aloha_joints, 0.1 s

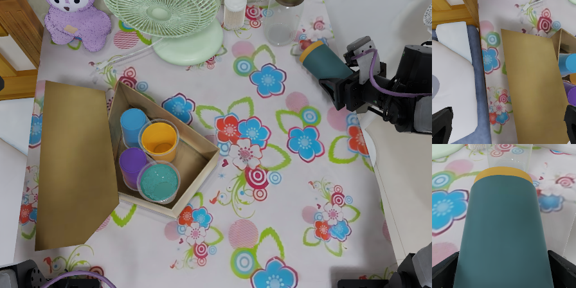R joints -6 113 48 27 -35 -24, 456 -260 61, 70 50 -51, 58 -82 -1, 66. L joints 12 74 90 -80 6 10, 269 352 308, 45 0 -89, 1 -100 1, 90. Camera 2 6 712, 40 0 -92, 0 -100 0
[0.213, 1.285, 1.564, -1.390, 0.100, 0.181, 1.00, -0.104, 1.974, 0.842, 0.467, -0.607, -0.413, 0.74]

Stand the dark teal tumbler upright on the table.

[0.213, 1.285, 1.564, -1.390, 0.100, 0.181, 1.00, -0.082, 1.819, 0.797, 0.375, -0.595, -0.392, 0.72]
